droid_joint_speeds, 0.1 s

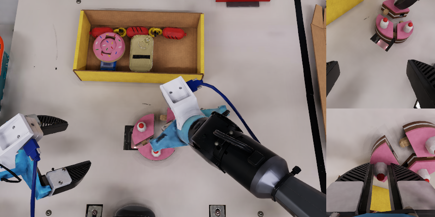R joints 43 90 -53 -9 37 24, 266 -62 202, 32 18 -93, -45 89 1, 20. L joints 16 64 -27 -55 63 97, 206 162 249, 31 -67 -67, -81 -56 19, 95. Camera 122 -29 834, 27 1 -96, 0 -100 -1

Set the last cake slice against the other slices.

[-0.02, -0.01, 0.01, 0.01, -0.01, -0.03, 1.00, 0.00, 0.00, 0.00, 0.00, 0.00, 0.00, 0.00]
